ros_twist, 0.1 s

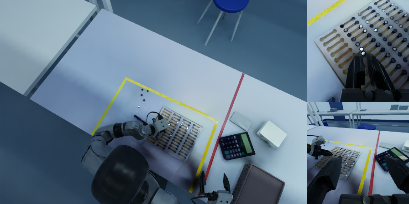R 168 -276 197, 88 40 -25, 39 -92 -7, 80. L 266 -10 31, 54 -45 -71, -63 -78 1, 9. Camera 104 -38 964, 26 15 -95, 50 -87 0

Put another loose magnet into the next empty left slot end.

right_twist: {linear: {x: 0.000, y: 0.000, z: 0.000}, angular: {x: 0.00, y: 0.00, z: 0.00}}
right_gripper: {position: 0.080}
left_twist: {linear: {x: -0.002, y: -0.006, z: -0.019}, angular: {x: -0.04, y: -0.02, z: 0.00}}
left_gripper: {position: 0.003}
